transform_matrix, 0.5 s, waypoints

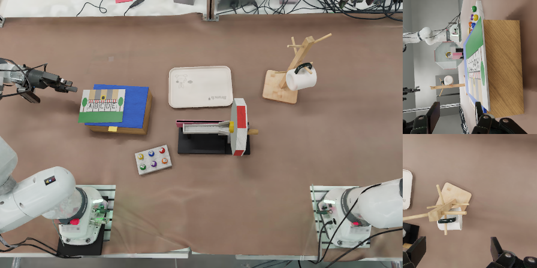R 573 -434 470, 1 5 -100, 19 -98 -4, 86. L 483 595 144, -16 -97 -16, 6 16 -99, 50. Camera -43 27 1046, 32 1 -95, 0 -100 -1
right matrix: 0.981 0.194 0.007 0.573 0.193 -0.980 0.047 -0.434 0.016 -0.045 -0.999 0.470; gripper: 0.086
left matrix: -0.985 0.058 -0.160 0.483 0.167 0.155 -0.974 0.595 -0.032 -0.986 -0.163 0.144; gripper: 0.050

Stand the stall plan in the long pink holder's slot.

left matrix: -0.999 0.000 -0.032 0.479 0.032 0.037 -0.999 0.611 0.001 -0.999 -0.037 0.100
